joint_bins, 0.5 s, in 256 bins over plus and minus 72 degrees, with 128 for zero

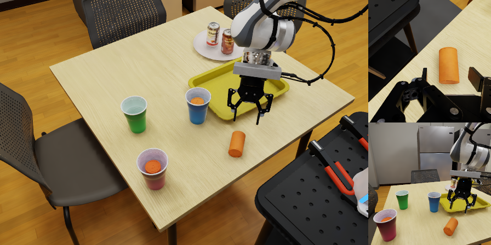R joints -3 24 4 -130 34 120 23, 399 121 98, -43 52 -74, 78 63 -1, 70. Camera 2 669 836, 53 -40 -75, -61 -79 -1

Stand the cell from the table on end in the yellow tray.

128 130 128 128 129 129 127 203
